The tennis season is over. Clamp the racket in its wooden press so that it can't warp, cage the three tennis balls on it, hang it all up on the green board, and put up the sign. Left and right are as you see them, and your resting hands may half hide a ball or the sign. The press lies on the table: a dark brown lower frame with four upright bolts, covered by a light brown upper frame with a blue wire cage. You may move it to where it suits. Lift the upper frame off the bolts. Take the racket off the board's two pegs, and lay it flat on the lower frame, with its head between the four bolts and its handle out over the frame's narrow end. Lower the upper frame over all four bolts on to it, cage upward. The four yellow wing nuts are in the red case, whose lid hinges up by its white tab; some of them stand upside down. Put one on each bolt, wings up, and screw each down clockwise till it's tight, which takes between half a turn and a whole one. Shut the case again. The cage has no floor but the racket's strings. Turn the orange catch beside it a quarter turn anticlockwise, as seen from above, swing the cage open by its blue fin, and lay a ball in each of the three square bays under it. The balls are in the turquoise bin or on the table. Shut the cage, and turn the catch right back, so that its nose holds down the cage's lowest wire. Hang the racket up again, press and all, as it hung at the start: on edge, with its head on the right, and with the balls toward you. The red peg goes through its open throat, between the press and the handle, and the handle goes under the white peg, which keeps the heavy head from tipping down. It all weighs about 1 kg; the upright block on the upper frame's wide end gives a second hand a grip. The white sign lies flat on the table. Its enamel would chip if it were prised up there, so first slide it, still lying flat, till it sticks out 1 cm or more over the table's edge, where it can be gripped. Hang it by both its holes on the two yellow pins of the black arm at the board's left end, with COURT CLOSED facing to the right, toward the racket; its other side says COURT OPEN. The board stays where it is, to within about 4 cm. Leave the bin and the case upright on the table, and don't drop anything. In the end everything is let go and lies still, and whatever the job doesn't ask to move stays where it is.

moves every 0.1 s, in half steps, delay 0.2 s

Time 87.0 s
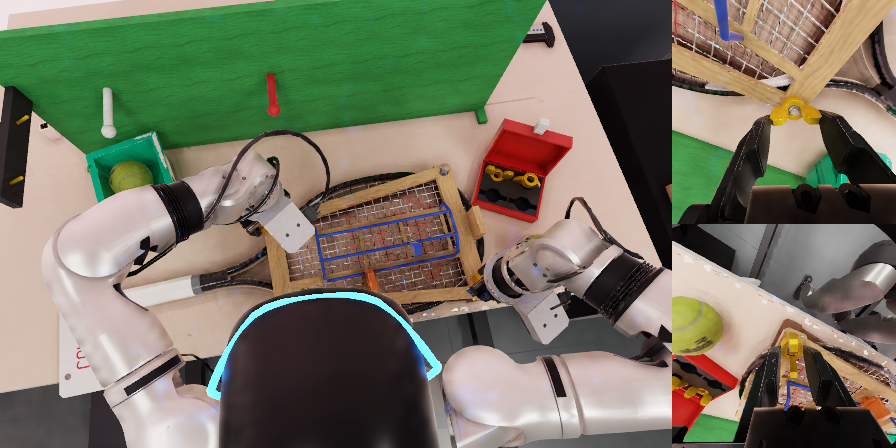C571 R561665278500600501421500439024e581595251 L477664305500600500430500429045e448598276

R496502498498606504490
R498502498498614504490
R496502498498614502490
R496502500498616502490
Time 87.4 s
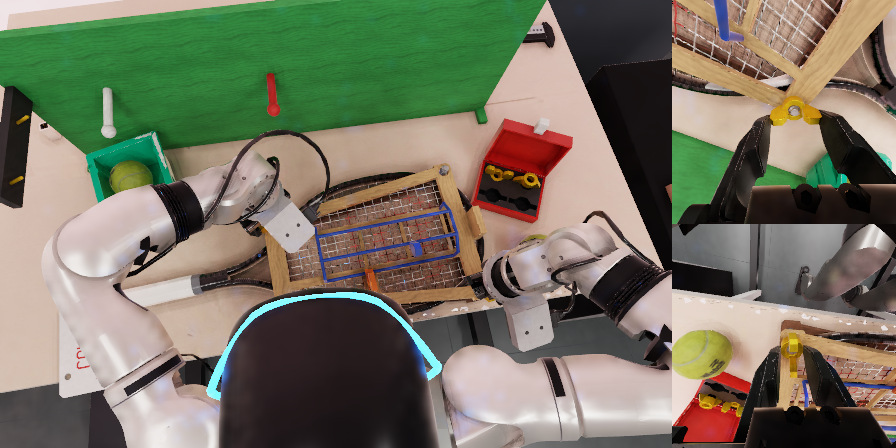C571 R561665278500600501401501485024e581594250 L477664305500600500430500429045e448598276

R498502500498616502490
R498502500500616504490
R498502502500616502490 L500500500500546500490
R500502500500616502490 L500500500502590500490
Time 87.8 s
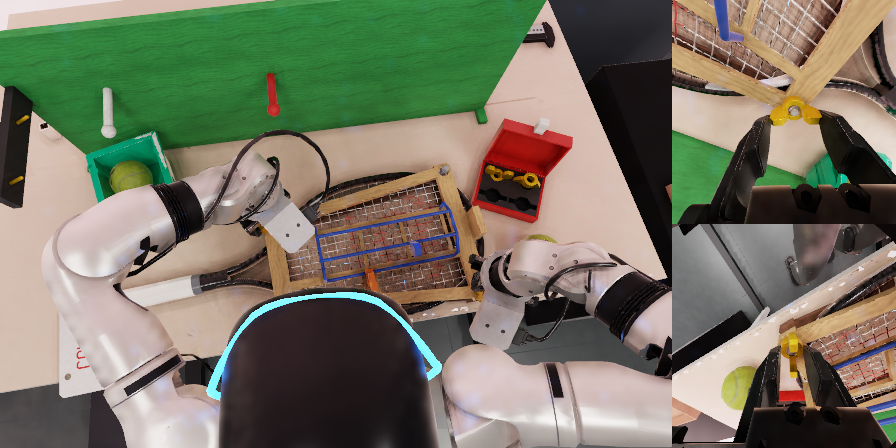C571 R561665278501600500414500550024e581593247 L477664305500600500430500429045e448599276

R500502500498578502490 L500500498502580500490
R500502500500540502490 L498500498502544500490
R500502500500512502490 L500500496500516502490
R500502500500506500490 L500500496500508502490
